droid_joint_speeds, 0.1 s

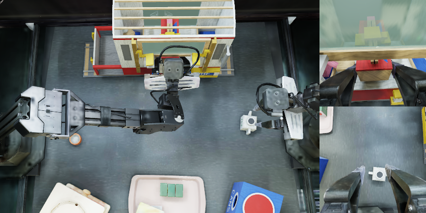R joints -21 -50 55 16 51 -26, 34 -245 182, 0 58 -82, 100 -1 -1, 31. L joints 3 38 -9 -102 -81 60, 232 -21 139, 96 -2 -27, -1 -100 3, 51. Camera -147 20 976, 26 -1 -96, -2 -100 0

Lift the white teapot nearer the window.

[0.00, 0.00, 0.00, 0.00, 0.00, 0.00, 0.46, 0.01, -0.02, 0.02, 0.01, 0.02, -0.04, 0.83]
